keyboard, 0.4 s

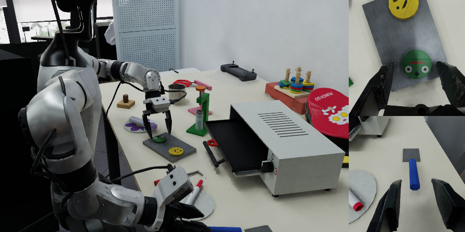R 53 440 469, 87 43 24, 27 -1 -96, 39. L -45 474 895, 17 88 -44, -94 1 -35, 56. Camera 510, 0 42 91, 100 0 0

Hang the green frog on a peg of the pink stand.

L> d1 f8 s2
